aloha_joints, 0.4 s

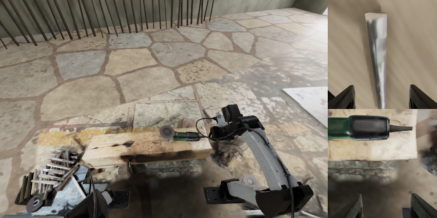R joints 7 70 75 -76 -7 8, 241 -258 361, 29 16 -94, 3 -99 -16, 47. L joints -139 105 76 -61 0 -16, -250 90 209, 0 0 -100, -84 54 0, 54. Camera -102 43 1002, 65 -4 -76, -4 -100 2
[-2.418, 1.833, 1.333, -1.065, -0.002, -0.280, 0.55, 0.125, 1.229, 1.306, -1.333, -0.126, 0.141, 0.48]

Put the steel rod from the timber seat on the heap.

[-2.419, 1.830, 1.323, -1.073, -0.003, -0.275, 0.56, 0.125, 1.229, 1.306, -1.333, -0.126, 0.141, 0.49]
